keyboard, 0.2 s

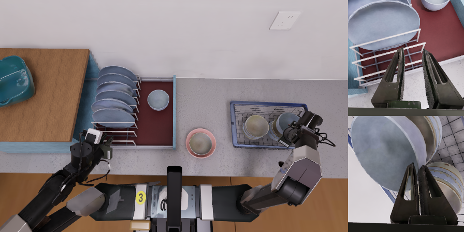R 504 854 273, 28 89 37, -54 46 -70, 3. L -251 754 220, 25 55 80, 95 0 -30, 19. Camera 1025, 0 92 38, 100 -1 0

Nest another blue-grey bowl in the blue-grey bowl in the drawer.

R> r1 x3
